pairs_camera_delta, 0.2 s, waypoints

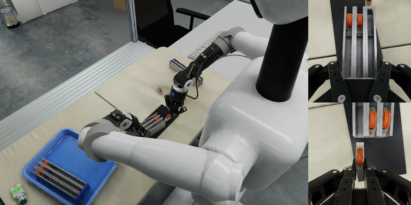R 88 60 1061, -16 75 64, -63 -58 51, 14. L -47 126 1009, 42 30 86, 64 57 -52, 64. Camera 881, 0 -66 -75

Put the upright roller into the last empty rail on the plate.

R: position x=-2 y=+2 z=-2 rotation rx=+0.0 ry=-0.3 rz=-0.3 grip=-14 | L: position x=+0 y=+0 z=+0 rotation rx=+0.0 ry=+0.1 rz=+0.0 grip=-41
